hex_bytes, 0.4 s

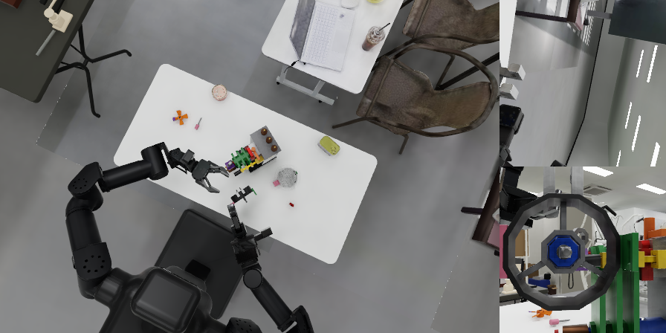R -76 1178 -55, -33 0 94, -1 100 0, 40. L -104 1106 40, 87 -1 -50, -49 -18 -85, 66. Camera 1383, 0 100 10, 100 0 0

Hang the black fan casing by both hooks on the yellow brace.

9A59DA94A80486B7DDB8F7138157D8A807AD7E7602
